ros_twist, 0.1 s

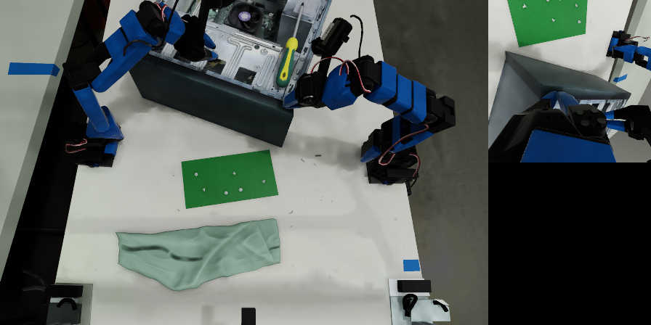R 35 -66 183, 8 65 -76, -15 76 63, 0. L 150 73 180, 32 -51 -80, -93 -32 -17, 16. Camera -266 5 678, 34 -2 -94, 5 -100 4

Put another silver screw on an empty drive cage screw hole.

right_twist: {linear: {x: -0.004, y: 0.000, z: -0.003}, angular: {x: 0.00, y: 0.00, z: 0.00}}
right_gripper: {position: 0.000}
left_twist: {linear: {x: -0.103, y: -0.027, z: 0.036}, angular: {x: -0.17, y: -0.09, z: -0.40}}
left_gripper: {position: 0.018}
